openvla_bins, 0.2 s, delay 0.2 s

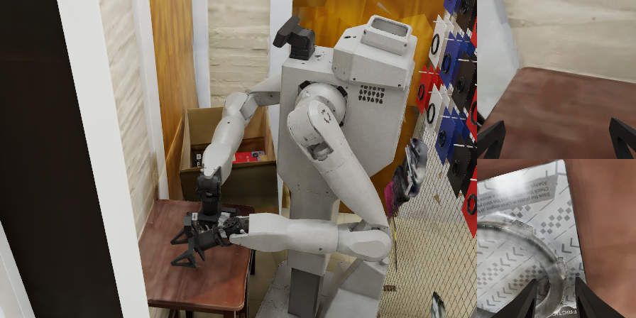R -99 252 1761, 0 83 56, -19 55 -81, 33. L -205 299 1589, -93 36 12, -11 -56 82, 89. Camera 1233, 0 -83 -56

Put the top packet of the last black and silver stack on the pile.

129 114 120 129 128 127 101 128 128 128 128 128 128 253
